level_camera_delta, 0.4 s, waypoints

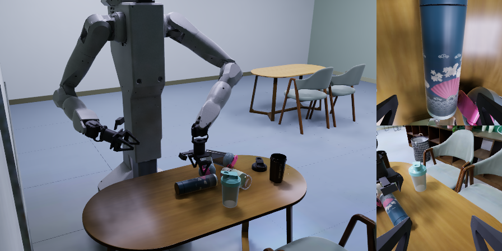R -242 619 1438, 94 26 -24, -25 1 -97, 66. L 55 811 1580, 1 100 -1, -43 1 90, 88. Base. Head 0 64. Camera 932, 0 34 94, 100 0 0

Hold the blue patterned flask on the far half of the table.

R500500500500500500522 L492597511501501500502 B500500500
